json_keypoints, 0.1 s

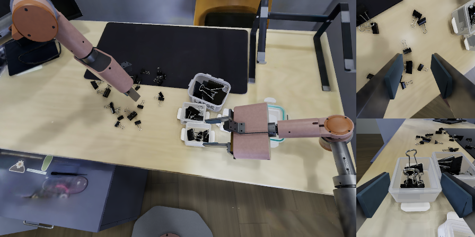R 480 -126 45, 0 90 -44, 100 0 1, 64. L 560 113 93, -1 -31 -95, -52 -81 27, 36. Camera 293 -95 569, 39 11 -91, 13 -99 -6
{"right": {"points": [479.5, -234.4, 97.1, 437.8, -126.4, 44.4, 521.9, -126.5, 44.8]}, "left": {"points": [561.7, 150.2, 207.3, 545.9, 90.8, 100.6, 574.7, 135.9, 85.6]}}

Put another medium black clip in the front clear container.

{"right": {"points": [478.9, -235.4, 95.7, 439.5, -127.7, 42.6, 518.8, -127.7, 43.0]}, "left": {"points": [575.1, 188.0, 206.3, 553.0, 135.5, 97.2, 594.5, 169.8, 86.1]}}
